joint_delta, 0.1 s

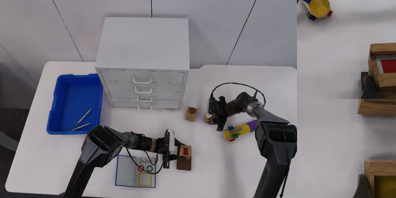R joints -4 126 -77 33 44 -107, 412 -244 31, 8 40 -91, 98 -19 0, 46. L joints -38 138 -61 66 -57 -17, 245 -99 51, -7 -91 -40, -100 8 0, 46. Camera 1 7 1014, 46 4 -89, 2 -100 -4

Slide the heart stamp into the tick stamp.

R500490498494509508455 L500500500500500500454
